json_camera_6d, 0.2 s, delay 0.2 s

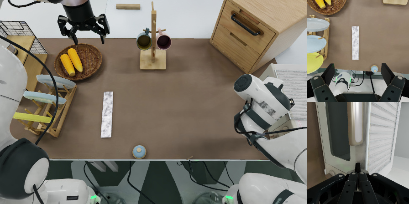R 569 44 862, 76 32 57, 65 -36 -67, 0. L -219 -205 685, -2 48 88, 100 -5 5, 88. Camera 949, 1 -48 -88
{"right": {"position": [0.569, 0.044, 0.862], "rotation": [0.013, -0.878, 0.478, 0.649, -0.357, -0.672], "gripper": 0.000}, "left": {"position": [-0.219, -0.205, 0.685], "rotation": [-0.069, -0.875, 0.479, 0.997, -0.050, 0.052], "gripper": 0.088}}

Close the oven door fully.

{"right": {"position": [0.573, 0.044, 0.864], "rotation": [0.020, -0.873, 0.487, 0.646, -0.360, -0.673], "gripper": 0.000}, "left": {"position": [-0.213, -0.217, 0.674], "rotation": [-0.058, -0.875, 0.480, 0.998, -0.043, 0.042], "gripper": 0.088}}
